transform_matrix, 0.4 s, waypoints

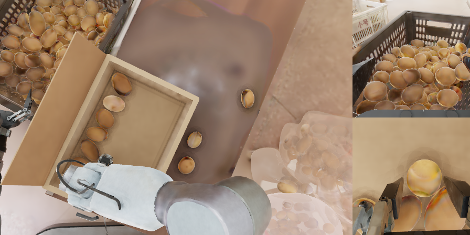R 297 -40 34, 0 3 -100, -91 42 1, 52. L 543 207 103, 95 -16 -27, -16 -99 0, 101. Camera 437 -155 1000, 2 -12 -99, 0 -99 12
right matrix: -0.425 -0.905 0.002 0.297 -0.905 0.425 0.025 -0.040 -0.024 0.009 -1.000 0.034; gripper: 0.052
left matrix: 0.271 -0.164 0.949 0.543 -0.041 -0.986 -0.159 0.207 0.962 0.004 -0.274 0.103; gripper: 0.101

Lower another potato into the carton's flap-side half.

right matrix: -0.640 -0.768 -0.011 0.289 -0.768 0.641 -0.012 -0.066 0.016 0.001 -1.000 0.132
